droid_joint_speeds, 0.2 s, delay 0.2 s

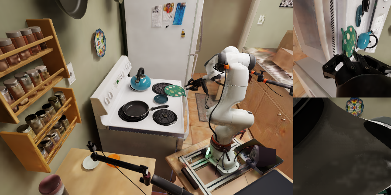R joints -37 21 4 -117 69 113 -46, 588 -151 44, 48 72 -51, 27 43 86, 35. Camera -442 732 847, 74 -34 -58, -41 -91 0

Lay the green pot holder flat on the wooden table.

[-0.06, 0.07, -0.02, 0.05, -0.01, -0.12, -0.08, 0.62]
